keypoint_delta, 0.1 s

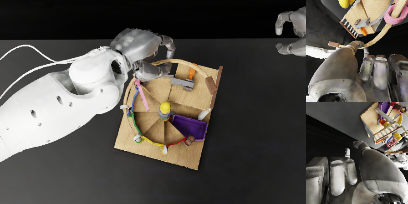R 308 780 317, -25 97 2, -8 0 -100, 23, tips -48 -78 195, -44 -108 195, -26 -77 96, -8 -80 90, 10 -86 79. L 41 761 255, 59 81 -4, 6 0 100, 6, tips -42 88 188, -41 100 188, -25 79 99, -6 81 93, 14 87 84. Camera 1030, 0 98 20, 100 0 0

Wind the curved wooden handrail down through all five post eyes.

R500500500500500505499500496t500500500i500500500r500500500l500500500 L497501499499500498501500510t500500500m500500500
